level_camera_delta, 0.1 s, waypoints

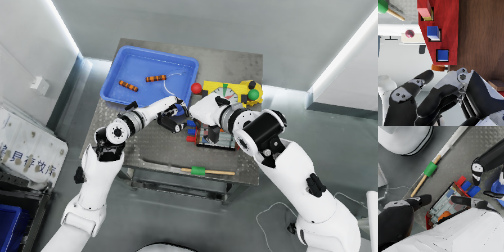R 33 595 248, -10 99 -13, -53 6 85, 29, tips -5 111 212, -5 157 204, -15 117 145, -33 120 143, -51 125 142. L -10 670 318, 96 22 -18, 18 1 98, 19, tips 86 105 176, 87 155 180, 74 120 126, 90 120 117, 107 125 111. Camera 799, 0 91 41, 100 0 0

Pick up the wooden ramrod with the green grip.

R500520480499507502512t500499500i500501500 L462496508501499500507t500500500i500500500
